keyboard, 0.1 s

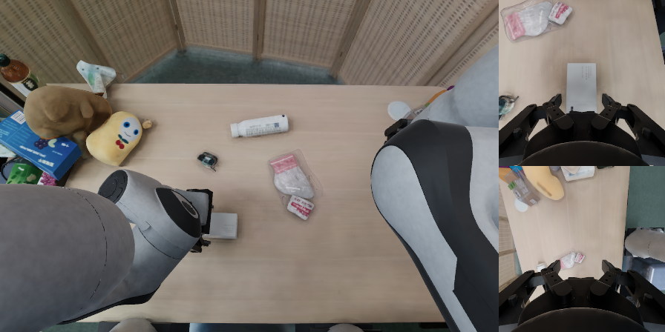R 239 487 163, -2 100 2, -5 2 -100, 85. L -106 758 133, 35 94 -1, -4 0 -100, 85. Camera 797, 0 93 36, 100 0 0

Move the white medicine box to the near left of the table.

L> d1 f3
